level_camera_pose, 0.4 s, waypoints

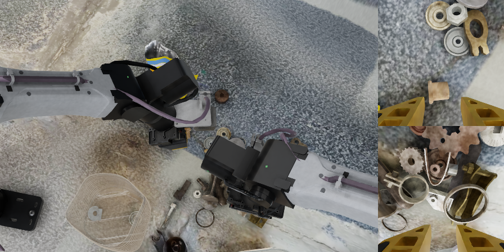R 117 775 129, 0 100 0, 97 0 -26, 21. L -15 799 281, 40 92 1, 4 -1 -100, 32. Camera 842, 0 94 34, 100 0 0
R529694282500600500597500474021 L496700320540592501504499400032

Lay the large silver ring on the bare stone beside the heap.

R531694283501600499596499473020 L496700321540592501506499400032
